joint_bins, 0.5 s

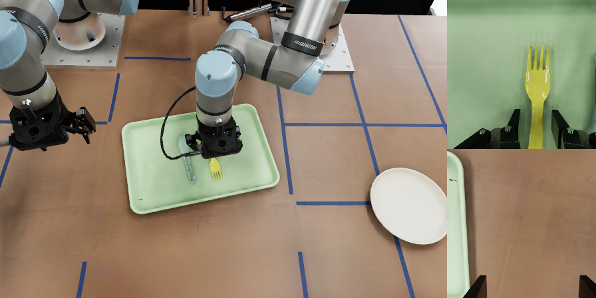R joints 84 -87 121 -126 -89 -19, 460 -288 130, 0 0 -100, 22 -98 0, 87. L joints -115 -113 -117 -40 90 -37, 417 38 21, 0 0 -100, 21 -98 0, 34. Camera 857 17 801, -50 6 -87, 2 100 5

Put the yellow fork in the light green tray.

128 128 128 128 128 128 254 128 138 132 113 128 127 215
